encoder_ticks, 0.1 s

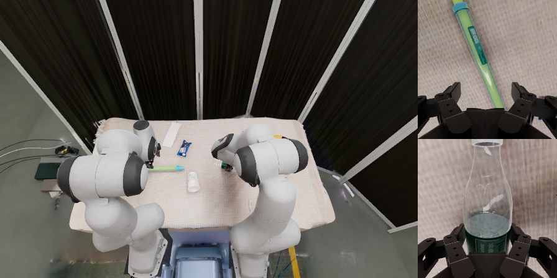R joints 11 15 4 -147 36 163 35, 442 -139 33, 4 20 -98, -99 16 0, 62. L joints 27 -6 -24 -156 -4 151 -112, 398 279 107, 0 0 -100, 96 -28 0, 72. Camera -174 -37 1191, 57 2 -82, 6 -100 2
2170,2214,2091,380,2454,3904,2441,62,2359,1984,1773,271,2001,3766,777,72

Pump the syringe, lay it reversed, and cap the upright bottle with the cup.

2176,2195,2081,376,2433,3885,2467,21,2335,1985,1801,270,1998,3766,1067,78
